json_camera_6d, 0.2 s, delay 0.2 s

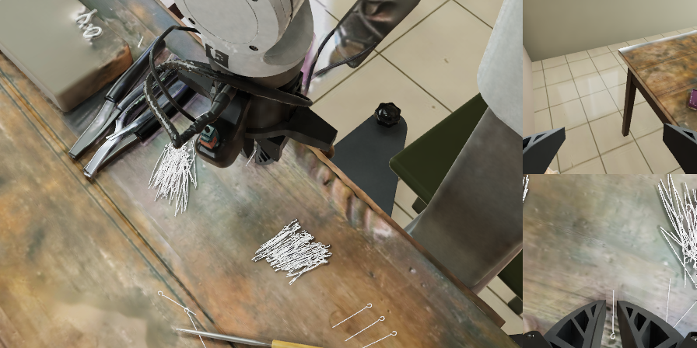R -4 -29 604, -2 45 89, -88 -44 20, 9. L 331 312 121, -77 51 39, -34 -84 43, 90. Camera 538, 0 -45 -89
{"right": {"position": [-0.004, -0.029, 0.604], "rotation": [-0.480, 0.780, -0.403, -0.877, -0.439, 0.196], "gripper": 0.009}, "left": {"position": [0.331, 0.312, 0.121], "rotation": [-0.547, -0.198, -0.814, -0.338, -0.837, 0.430], "gripper": 0.090}}

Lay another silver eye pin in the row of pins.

{"right": {"position": [-0.004, -0.028, 0.606], "rotation": [-0.486, 0.776, -0.401, -0.873, -0.444, 0.199], "gripper": 0.000}, "left": {"position": [0.331, 0.312, 0.121], "rotation": [-0.547, -0.198, -0.814, -0.338, -0.837, 0.430], "gripper": 0.090}}
